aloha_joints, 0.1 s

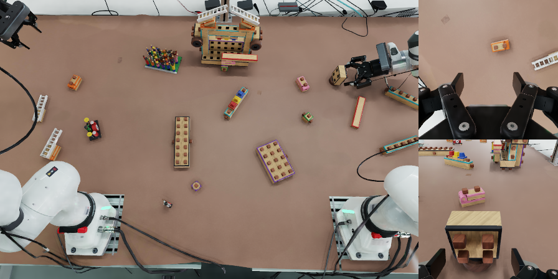R joints -50 57 35 -93 27 115 -131, 611 -542 39, 1 87 -50, 100 -1 0, 87. L joints 57 7 -37 -110 -4 122 142, 582 707 308, 14 -8 -99, -85 50 -16, 70. Camera -49 58 1044, 33 1 -95, 1 -100 -1
[0.993, 0.123, -0.653, -1.921, -0.064, 2.123, 2.475, 0.79, -0.880, 0.994, 0.611, -1.631, 0.478, 2.008, -2.283, 0.99]

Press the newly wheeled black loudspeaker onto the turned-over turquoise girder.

[0.993, 0.123, -0.653, -1.921, -0.064, 2.123, 2.475, 0.79, -0.874, 0.991, 0.615, -1.661, 0.486, 2.039, -2.288, 0.99]
